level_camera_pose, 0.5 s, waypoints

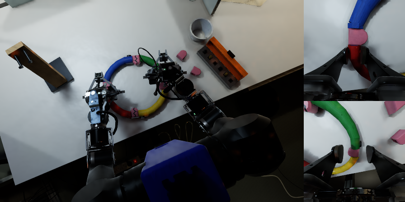R 51 858 241, -3 98 19, 99 0 12, 61. L -195 899 178, -3 97 26, 99 0 14, 30. Camera 919, 0 99 16, 100 0 0
R513714310497598519599500512061 L451725295497597526599500514030

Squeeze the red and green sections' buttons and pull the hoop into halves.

R513724310498598518599500513061 L451725295497597526599500514000
